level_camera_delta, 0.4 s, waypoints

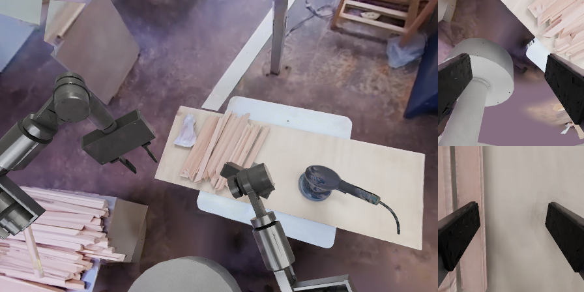R -7 948 227, 15 94 31, 87 2 -49, 59. L -339 722 224, 13 95 -27, 90 0 44, 64. Camera 984, -14 93 34, 99 14 0

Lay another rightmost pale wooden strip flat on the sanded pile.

R501499499500499500456 L500500500500500500499
